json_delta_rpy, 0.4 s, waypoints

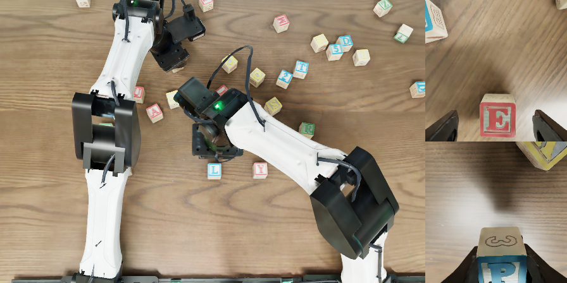R 299 34 62, 5 6 -100, 0 -100 -6, 30. L 545 123 53, 22 -30 -93, -86 -51 -4, 55. Camera 35 63 900, 32 -3 -95, -1 -100 3

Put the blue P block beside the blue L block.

{"right": {"position": {"x": -1.4, "y": -3.0, "z": -32.1}, "rotation": {"roll": -3.1, "pitch": 2.5, "yaw": -0.6}, "grip": 0.14}, "left": {"position": {"x": -1.6, "y": 0.0, "z": -23.6}, "rotation": {"roll": 0.5, "pitch": 1.8, "yaw": 0.0}, "grip": 0.55}}
